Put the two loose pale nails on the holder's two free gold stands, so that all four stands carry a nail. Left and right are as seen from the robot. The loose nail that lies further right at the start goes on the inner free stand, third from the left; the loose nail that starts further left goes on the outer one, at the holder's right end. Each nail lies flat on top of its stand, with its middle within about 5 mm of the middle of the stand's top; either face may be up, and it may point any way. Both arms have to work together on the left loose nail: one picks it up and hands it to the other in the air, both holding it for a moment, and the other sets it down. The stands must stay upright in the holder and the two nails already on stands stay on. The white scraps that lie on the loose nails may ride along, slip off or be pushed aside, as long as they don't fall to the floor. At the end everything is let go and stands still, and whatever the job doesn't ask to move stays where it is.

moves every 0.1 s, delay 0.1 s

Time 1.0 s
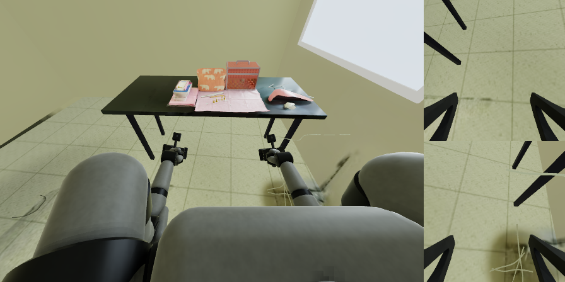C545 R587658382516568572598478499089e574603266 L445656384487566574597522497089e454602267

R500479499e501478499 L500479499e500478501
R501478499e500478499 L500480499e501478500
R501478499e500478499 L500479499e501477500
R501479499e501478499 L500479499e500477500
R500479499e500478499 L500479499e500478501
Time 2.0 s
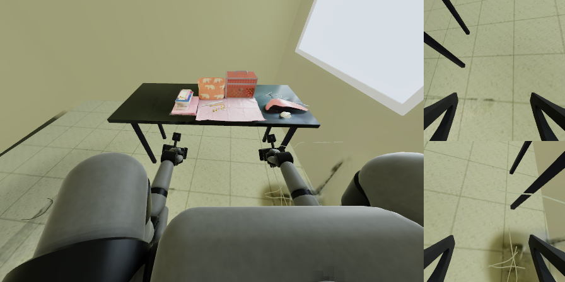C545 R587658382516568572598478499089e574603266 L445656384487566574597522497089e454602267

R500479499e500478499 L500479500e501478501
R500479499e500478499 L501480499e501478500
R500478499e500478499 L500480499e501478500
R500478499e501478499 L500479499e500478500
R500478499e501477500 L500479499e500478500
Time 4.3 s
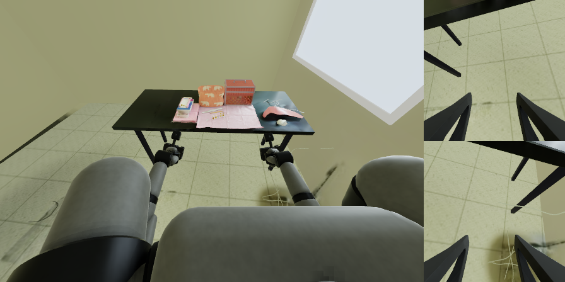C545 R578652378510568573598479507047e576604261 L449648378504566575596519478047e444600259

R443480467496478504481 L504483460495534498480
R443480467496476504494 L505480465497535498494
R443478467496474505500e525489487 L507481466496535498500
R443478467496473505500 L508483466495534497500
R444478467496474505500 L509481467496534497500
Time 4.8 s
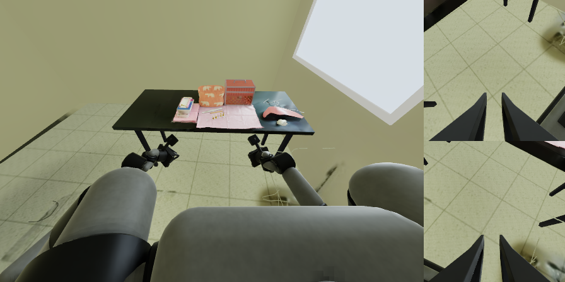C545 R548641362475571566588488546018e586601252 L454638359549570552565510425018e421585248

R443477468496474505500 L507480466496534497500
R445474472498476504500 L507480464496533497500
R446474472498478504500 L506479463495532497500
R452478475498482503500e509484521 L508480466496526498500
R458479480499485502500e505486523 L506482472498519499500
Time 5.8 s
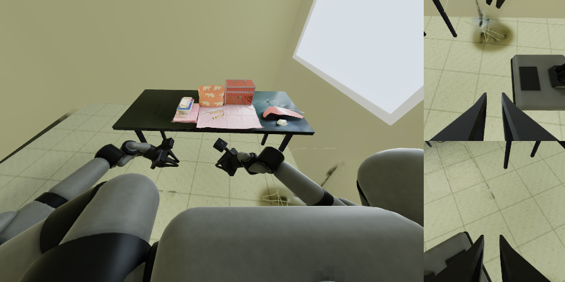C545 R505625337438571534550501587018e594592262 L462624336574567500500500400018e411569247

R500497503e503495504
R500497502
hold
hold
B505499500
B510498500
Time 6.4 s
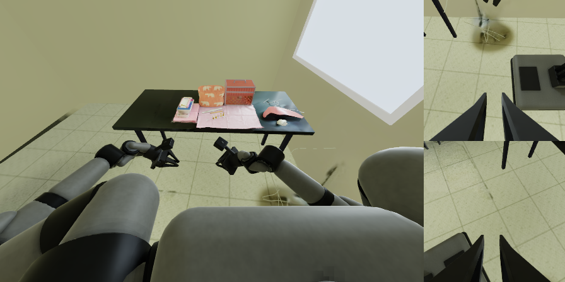C545 R506624338439571536550500586018e594591263 L462623336574567500500501400018e411569248

B514497500
B518496500
B519495500
B519495500
B519495500
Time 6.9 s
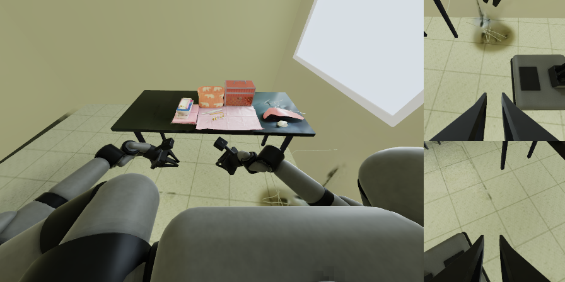C545 R506624338439571536550500586018e594591263 L462623336574567500500501400018e411569247

B519495500
B519495500
B519495500
B519496500
B518496500
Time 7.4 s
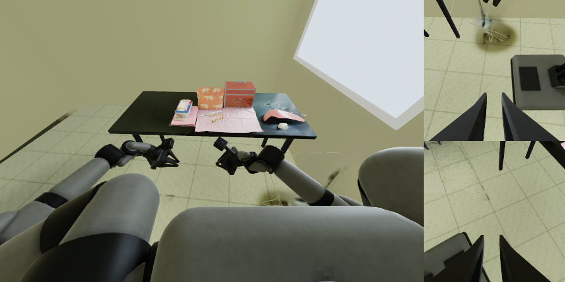C545 R505624338439571536550500586018e594591263 L462623336574567500500501400018e411569247

B518496500
B518495500
B519495500
B519495500
B519495500
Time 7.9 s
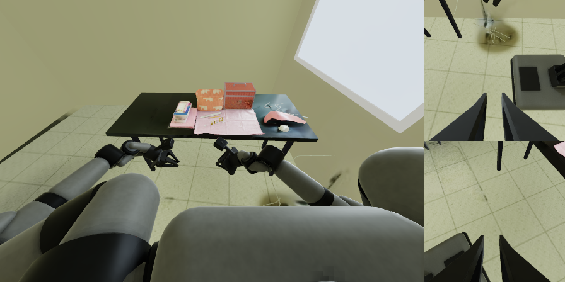C545 R505624338439571536550500586018e594591263 L462623336574567500500501400018e411569247

B519495500
B519495500
B519495500
B519495500
B519495500
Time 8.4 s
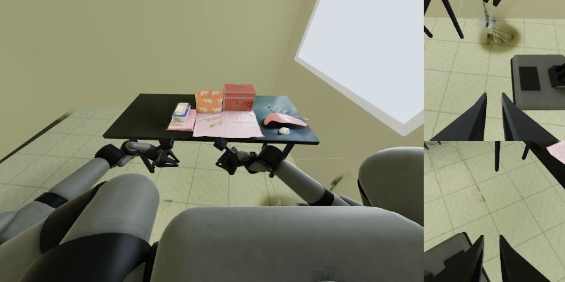C545 R505624338439571536550500586018e594591263 L462623336574567500500501400018e411569247

B519496500
B519496500
B518496500
B518495500
B518495500
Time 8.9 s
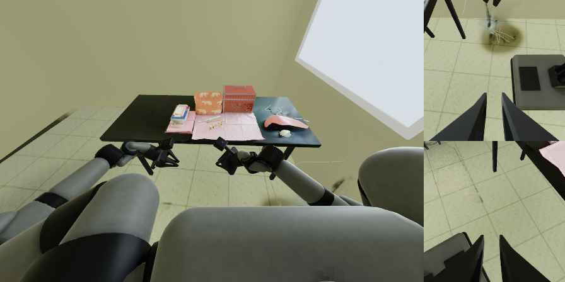C545 R505624338439571536550500586018e594591263 L462623336574567500500501400018e411569248

B519495500
B519495500
B519495500
B519495500
B519495500
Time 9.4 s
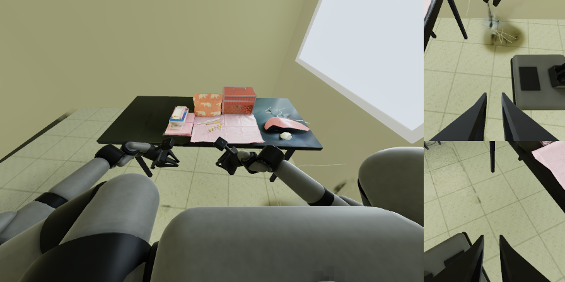C545 R505624338439571536550500586018e594591263 L462623336574567500500501400018e411569247

B519495500
B519495500
B519495500
B519496500
B519496500
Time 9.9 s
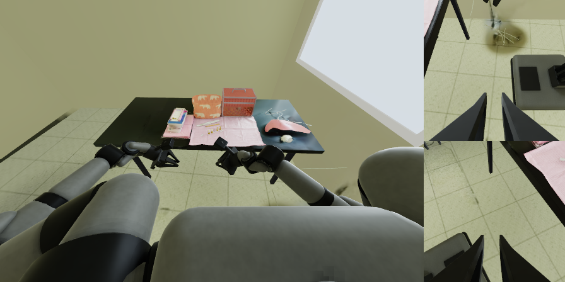C545 R505624338439571536550500586018e594591263 L462623336574567500500501400018e411569247

B518496500
B518495500
B518495501
B519495500
B519495500
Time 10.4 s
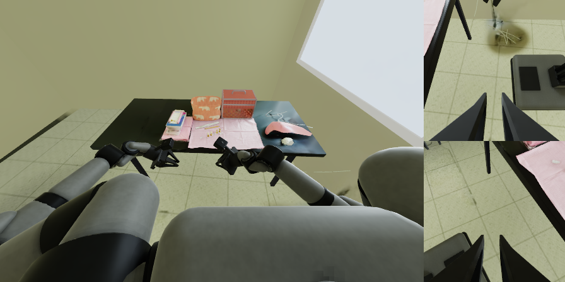C545 R505624338439571536550500586018e594591263 L462623336574567500500501400018e411569247

B519495500
B519495500
B519495500
B519495500
B519495500
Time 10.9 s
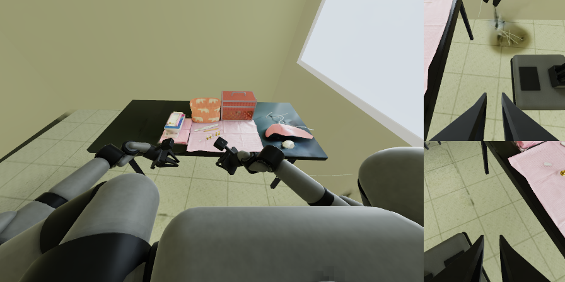C545 R505624338439571536550500586018e594591263 L462623336574567500500501400018e411569247

B519496500
B519496500
B519496500
B519495500
B518495500
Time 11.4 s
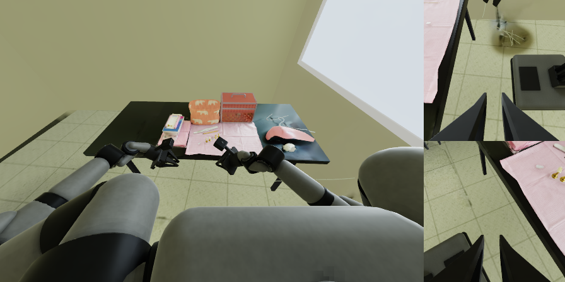C545 R506624338439571536550500586018e594591263 L462623336574567500500501400018e411569247

B518495500
B518495500
B519495500
B519495500
B519495500
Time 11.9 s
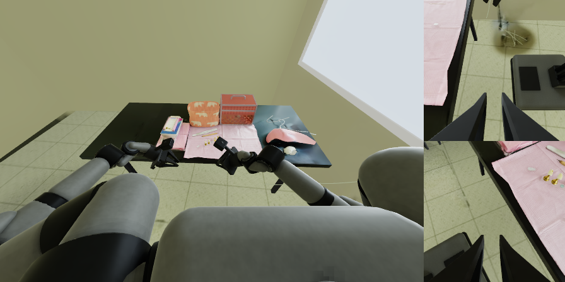C545 R506624338439571536550500586018e594591263 L462623336574567500500501400018e411569247

B519495500
B519495500
B519495500
B519496500
B519496500
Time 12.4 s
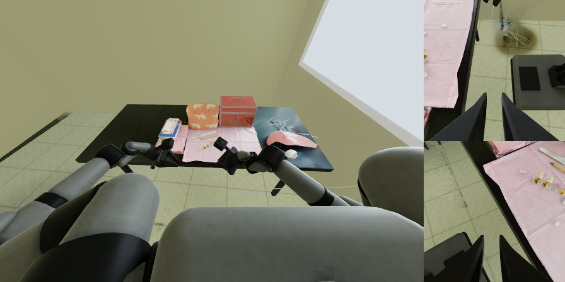C545 R506624338439571536550500586018e594591263 L462623336574567500500501400018e411569247

B519496500
B519495500
B518495500
B518495500
B518495500
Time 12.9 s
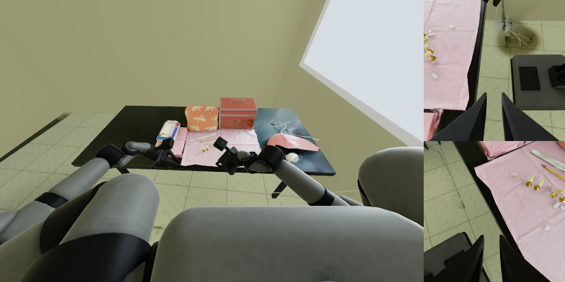C545 R506624338439571536550500586018e594591263 L462623336574567500500501400018e411569247

B519495500
B519495500
B519495500
B519495500
B519495500
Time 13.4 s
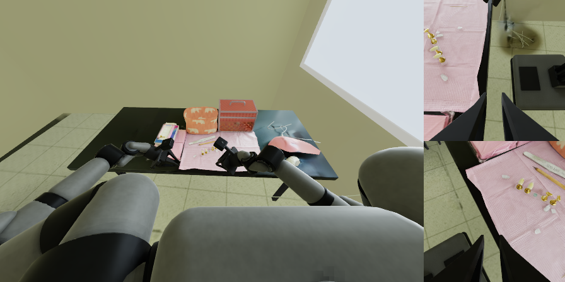C545 R506624338439571536550500586018e594591263 L462623336574567500500501400018e411569247

B519496500
B519496500
B519496500
B519495500
B519495500
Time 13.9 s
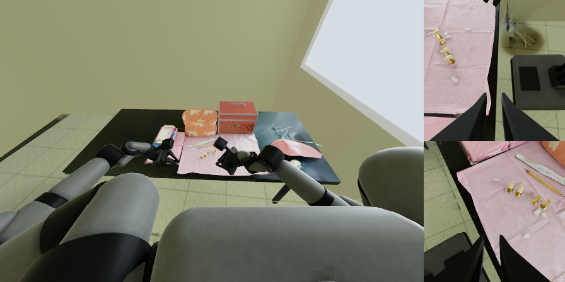C545 R505624338439571536550500586018e594591263 L462623336574567500500501400018e411569247

B519495500
B518495500
B518495500
B518495500
B519495500
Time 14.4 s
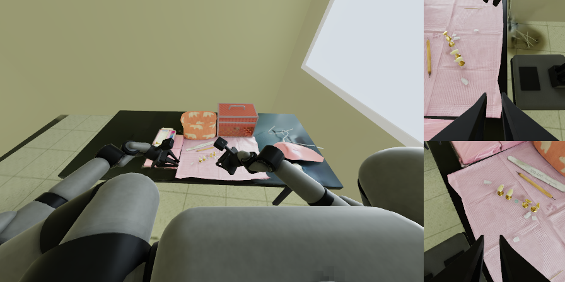C545 R505624338439571536550500586018e594591263 L462623336574567500500501400018e411569248

B519495500
B519495500
B519495500
B514497500
B509498500
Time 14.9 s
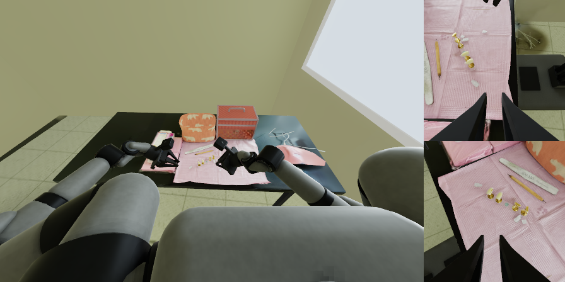C545 R505624338439571536550500586018e594591262 L462623336574567500500501400018e411569247

hold
hold
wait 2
R509495495 L511502504498491502500
R517491490 L522506507496481503500
R528485484 L531506507496473504500
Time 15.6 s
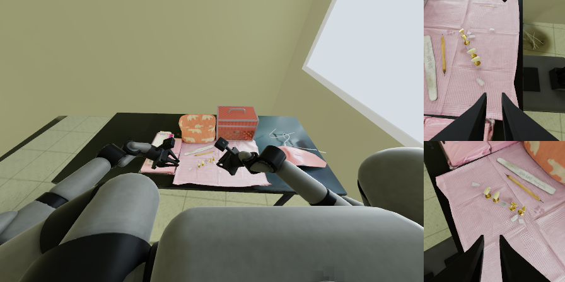C545 R509623337439570536550500586018e599584262 L465625338572569507513497401018e412572247

R535484478e558424506 L529508507494468504500
R541483480 L528506506494467504500
R547482485502500496500 L528505506494467504500
R539484488502500497500 L526499511496468504500
R532486488 L526497512497468504500e545546513
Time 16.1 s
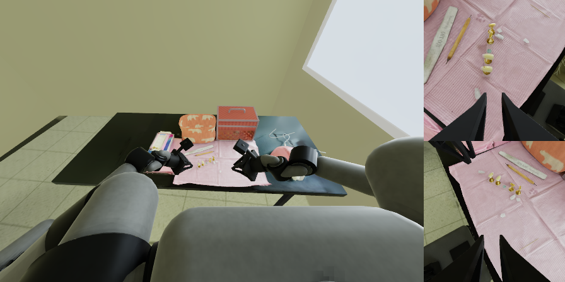C545 R525616325438570534550502587018e617553262 L477632340550579536567491427018e424585246

R521487494 L526498512497467504500e562552514
R515490494 L528498511496467503500
R506493497 L529499512496466502500
R501496498 L528502513495465503500
R498497498 L519502505496480500500
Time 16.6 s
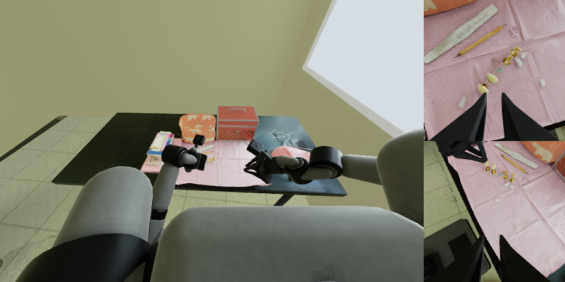C545 R532613323439571536551499586018e620536259 L487633345518584551596496473018e454606251

R497497499e498493502 L509498502498494497500
R497496499e498494502 L496499500
R498495504 L499498499
R498497500 L500497499
R498501495 L500498499
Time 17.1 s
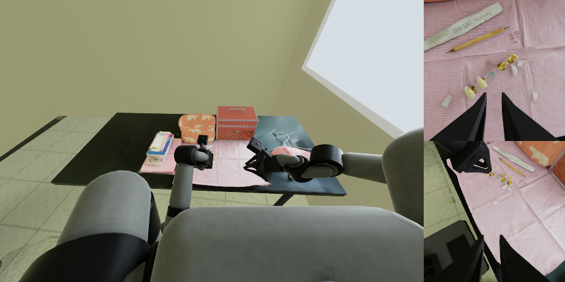C545 R532612324439570537550499586018e620535260 L491634346513586550599494485018e471610251

R498500497 L500498500
R500499501 L500498500
L500498500
L500498500
L500498500
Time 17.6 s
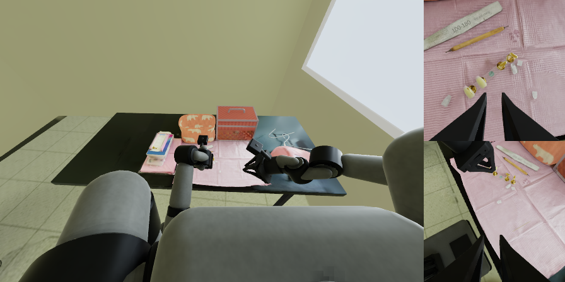C545 R531612323438570535550500587018e619538261 L491634346513586550599493485018e467609250

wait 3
R493505507500504500507 L488500497504504500507
R485511514500507499507 L477501494508508500507
R473519523500516500500 L460507491515515500500
R465524529499523500500e473584523 L457512486519522499500
R458528532499528501500e417678465 L456517484516520502500
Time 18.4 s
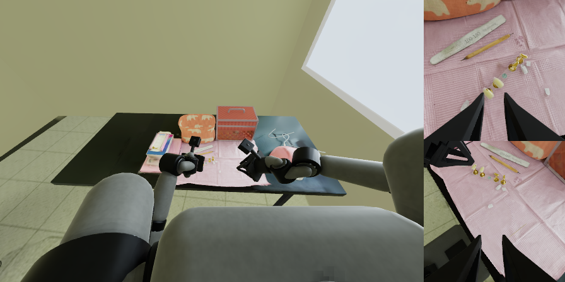C545 R526619331448572545564498577025e613553264 L481633346524574562595495470024e451606242

R454529531498531503500 L466518483509516502500e454468465
R459535529496535504500e350644437 L486518493504508499500
R466544531493539503500e344598449 L496522498
R474540533494533502500e373554470 L500515500
R475534528495523502500e408525488 L499505501
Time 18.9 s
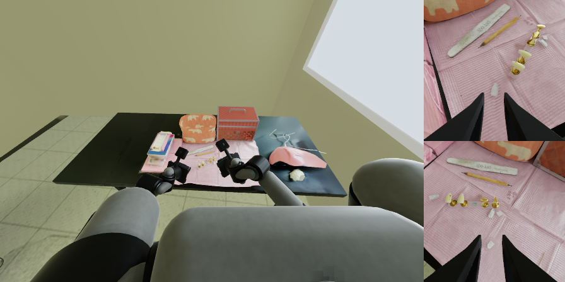C545 R508634347472572564590497543025e574604254 L470641342535567565588499453024e431594230

R481522516497509503500 L499500502e493496504
R493513511 L499501502e491494505
R502508507 L498502502
R504505503e493502496 L497503501
R503500503e493502496 L500502500
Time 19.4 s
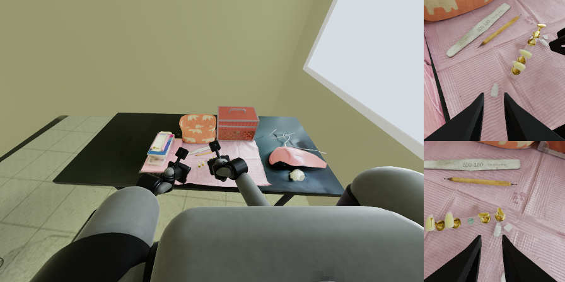C545 R502641351475573563593500537025e556609253 L470641342535566566588500453024e430593231

R502500501 L499502500
R502501500
R502501500
R503501500
R502501500
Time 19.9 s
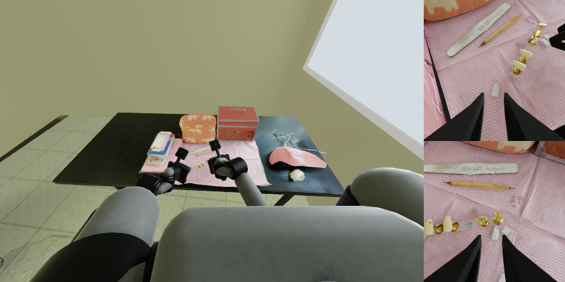C545 R502641352475573564593500537025e554609252 L470641342535566566588500453024e430593231

hold
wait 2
R501506502
R501511504
R500514505
R499513504e486502495
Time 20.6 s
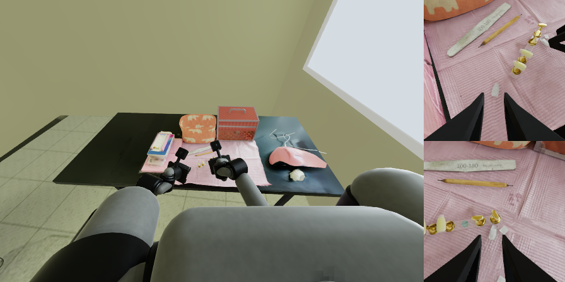C545 R503644352475573563593500536025e554609252 L470641342535566566588500453024e430593231

R499509505e483502493
R496508502
R496507500
R499507501
R499505500
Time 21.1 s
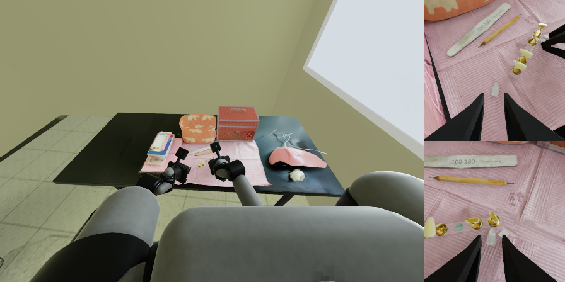C545 R503647354475573564593500536025e550609251 L470641342535566566588500453024e430593231

R499503500
R499503500
R499503500
R499504500
R499503500
R500503499
R500503499
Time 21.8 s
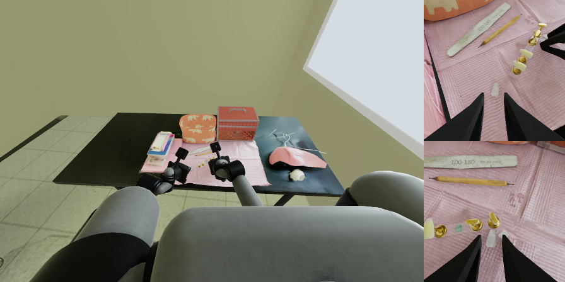C545 R503647354475573564593500536025e550609251 L470641342535566566588500453024e430593231

R500503499
R499502499
R499502499
R500502499
R500503499
hold
hold
R500502500
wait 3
R500502499500500500483
R500502499500500500483
R500501499500500500492
hold
hold
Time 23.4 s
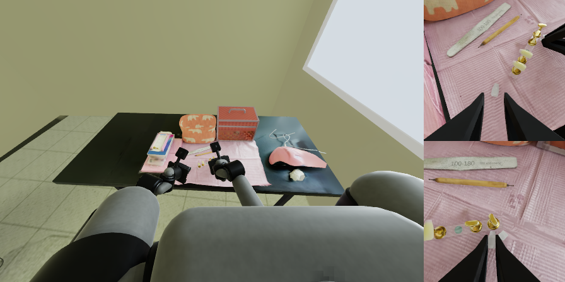C545 R503647354475572564593500536009e551609251 L470641342535566566588500453024e430593231

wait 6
R501493499500494500500
R501486498499488500500
R500483501500477500500
R498480506503469501500
R502483508503466499500
R501485508503466499500
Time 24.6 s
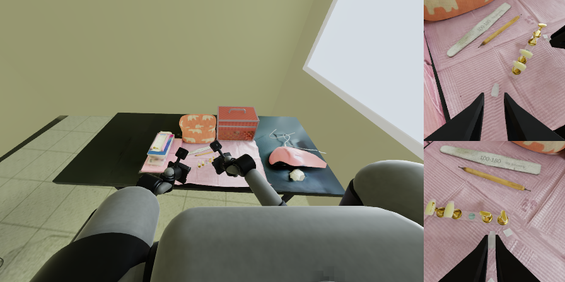C545 R503644352454574549575502566009e568605259 L470641342535566566588500453024e430593231

R499485508503466500500
R501487508502466500500
R500488507502466499500
R499487509502466499500
R497486509502466500500
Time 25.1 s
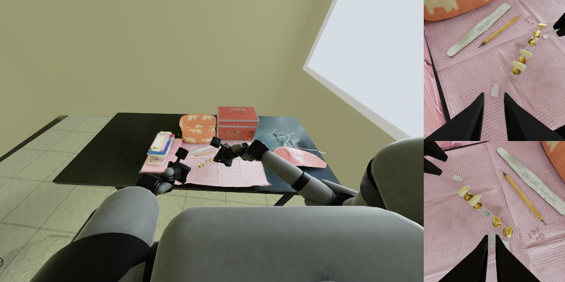C545 R502639353433573514523502597009e587588277 L470641342535566566588500453024e430593231

R496485510502466500500
R491485510502466501500
R485484510502465501500
R485493508502479501500
R484500507503493502500
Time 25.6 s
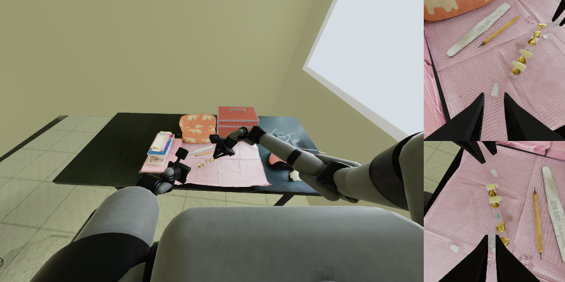C545 R501636356437573474464502593009e582578292 L470641342535566566588500453024e430593231

R488501502502498502500
R494501501
R496497502
R497497502
R497496503
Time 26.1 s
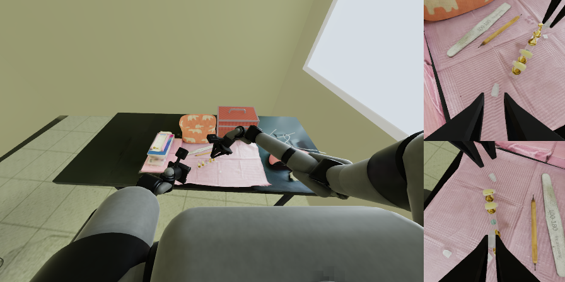C545 R499637356437573474463502593009e578578293 L470641342535566566588500453024e430593231

R496496503
R497497502
R498498502
R498499501
hold
hold
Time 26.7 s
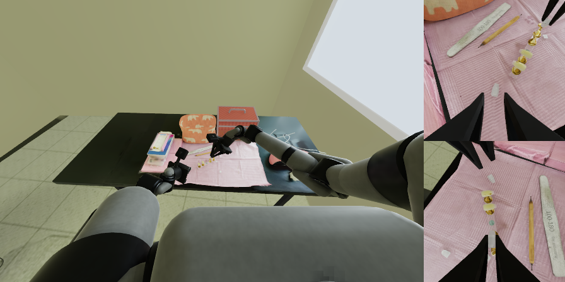C545 R498636356437573474463500593009e578578294 L470641342535566566588500453024e430593231

hold
R498504500
R496507499
R496509498
R497508499
R499506498
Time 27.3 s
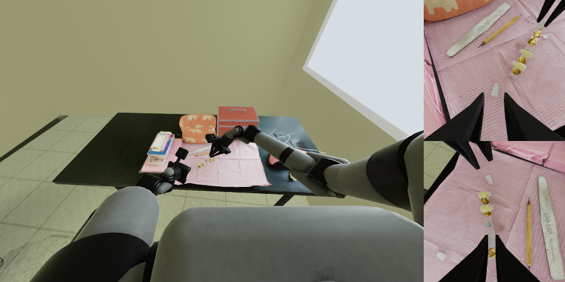C545 R497638357437573475463499593008e577578294 L470641342535566566588500453024e430593231

R500504498
R500503499
R500503499
R500503499
R501503499
R501503499
R501502499
R500502499
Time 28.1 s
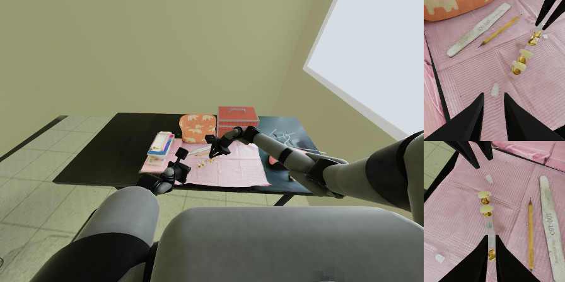C545 R497638356436573475463500593008e576578294 L470641342535566566588500453024e430593231

hold
R501502500
R503504499
R503503499
R501502500
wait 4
R501501500500500500514 L501506502
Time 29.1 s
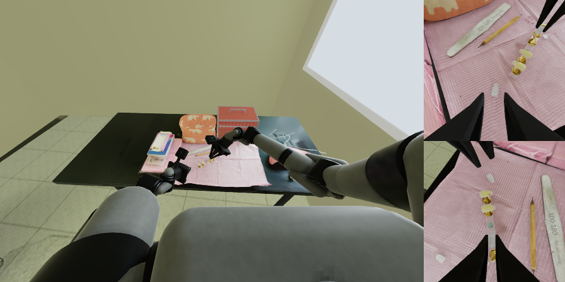C545 R497639356436573474463500593008e577579294 L470641342535566566588500453024e430593231

R501501500500500500514 L502512505
R500501500500500500509 L502512505
L500508505
R501496501 L500503504e496498506
R502491501 L499502502e494496505
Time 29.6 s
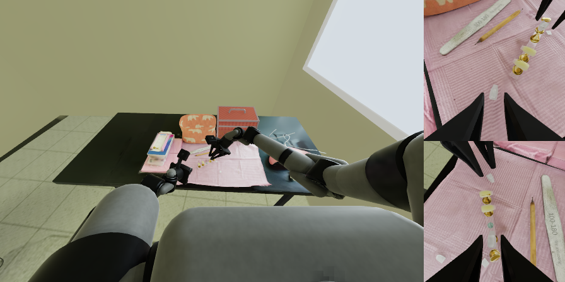C545 R497639356436573474463500593021e577579293 L471645344536567566588499453024e430594233

R507487494500503503500
R511484487499506506500
R514493479497515513500
R515502472494523519500
R511510467493523519500
